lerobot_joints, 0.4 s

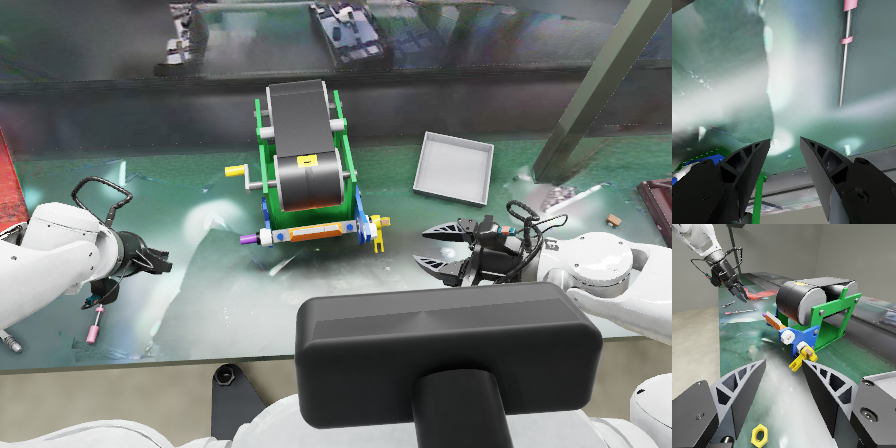R joints -56 -13 12 -109 51 -12 18, 360 -127 170, 42 81 -41, 89 -46 0, 46. L joints -15 -11 52 -106 90 -28 -11, 401 359 117, 41 -8 -91, 33 94 7, 46. Camera 11 48 872, 50 -3 -87, -5 -100 0
{"right_j1.pos": -56.2, "right_j2.pos": -12.7, "right_j3.pos": 12.3, "right_j4.pos": -108.9, "right_j5.pos": 51.5, "right_j6.pos": -12.0, "right_j7.pos": 18.5, "right_grip.pos": 51, "left_j1.pos": -15.5, "left_j2.pos": -11.3, "left_j3.pos": 52.0, "left_j4.pos": -106.4, "left_j5.pos": 90.3, "left_j6.pos": -28.4, "left_j7.pos": -11.3, "left_grip.pos": 51}

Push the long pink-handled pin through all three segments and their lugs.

{"right_j1.pos": -56.2, "right_j2.pos": -12.7, "right_j3.pos": 12.3, "right_j4.pos": -108.9, "right_j5.pos": 51.5, "right_j6.pos": -12.0, "right_j7.pos": 18.5, "right_grip.pos": 52, "left_j1.pos": -7.5, "left_j2.pos": 3.9, "left_j3.pos": 49.9, "left_j4.pos": -96.3, "left_j5.pos": 97.0, "left_j6.pos": -27.7, "left_j7.pos": 0.6, "left_grip.pos": 53}
